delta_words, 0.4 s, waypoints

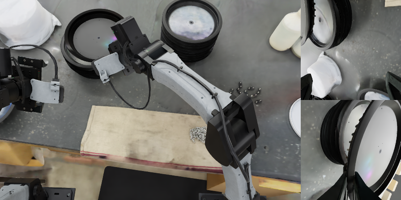R -94 659 465, -45 72 53, -44 -69 57, 10. L -298 635 352, 15 78 61, -11 63 -77, 97. Camera 840, 2 91 42, 100 -2 0

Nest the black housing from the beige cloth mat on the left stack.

R left 24 down 12 away 18 tipnear 1 cw 1 close 10 L right 0 tipaway 0 open 1
